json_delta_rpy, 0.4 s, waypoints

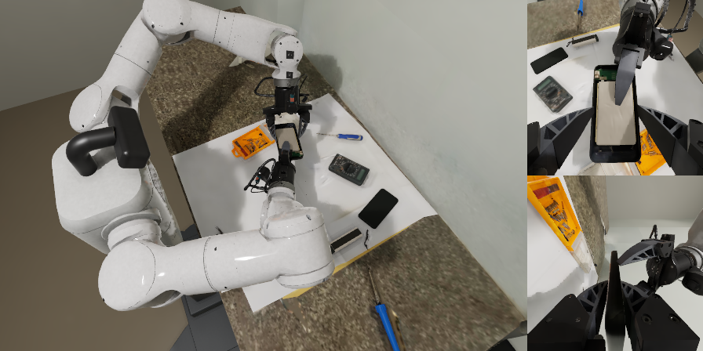R 452 72 147, 52 85 -8, 3 8 100, 14. L 462 101 162, -15 -46 -88, -96 29 1, 79. Camera 147 -402 919, 21 46 -86, 91 -42 0

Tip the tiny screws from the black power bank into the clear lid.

{"right": {"position": {"x": -0.1, "y": 0.1, "z": 0.1}, "grip": 0.00}, "left": {"position": {"x": -0.2, "y": 23.0, "z": 54.7}, "rotation": {"roll": -0.1, "pitch": -0.2, "yaw": 0.0}, "grip": 1.00}}
